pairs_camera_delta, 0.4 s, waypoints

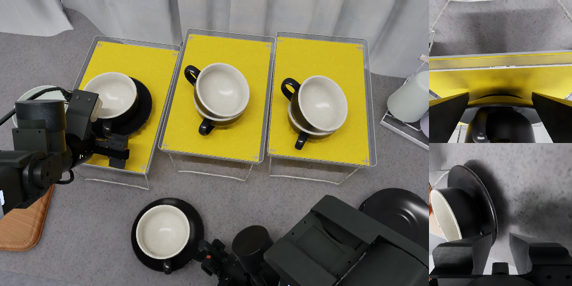R -24 234 683, -69 10 72, 58 67 46, 24. L -220 -9 674, 17 -21 96, -97 -21 12, 79. Camera 752, -2 -43 -90

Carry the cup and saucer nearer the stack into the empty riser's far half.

R: position x=+0 y=+0 z=+0 rotation rx=+0.0 ry=+0.0 rz=+0.1 grip=+1 | L: position x=+16 y=-56 z=+22 rotation rx=+1.0 ry=+0.2 rz=+0.1 grip=-1
